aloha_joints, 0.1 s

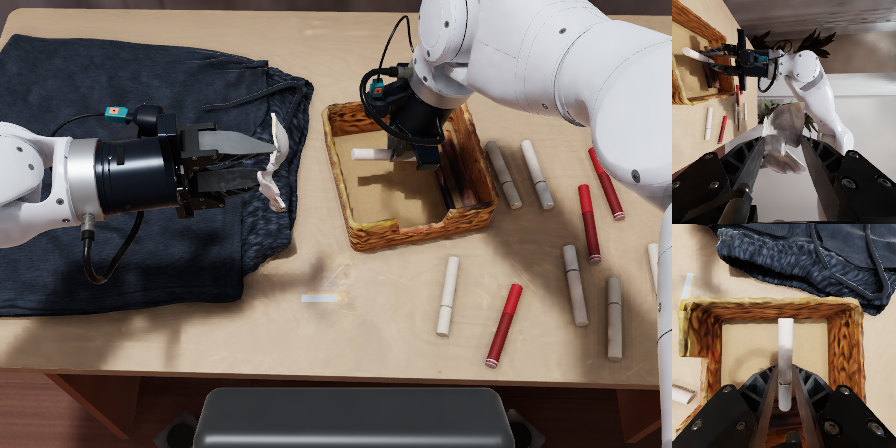R joints 3 -81 -51 -47 61 3 51, 546 -60 69, 6 28 -96, 98 16 10, 14. L joints -7 -26 41 -98 -145 39 -42, 390 73 270, 13 -99 -9, 1 -9 100, 39. Camera 8 3 851, 48 1 -88, 0 -100 -1
[-0.126, -0.449, 0.710, -1.710, -2.532, 0.674, -0.726, 0.47, 0.049, -1.414, -0.884, -0.812, 1.070, 0.054, 0.884, 0.17]

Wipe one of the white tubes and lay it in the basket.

[-0.126, -0.449, 0.710, -1.710, -2.532, 0.674, -0.726, 0.00, 0.032, -1.515, -0.931, -0.779, 1.032, 0.172, 0.868, 0.00]
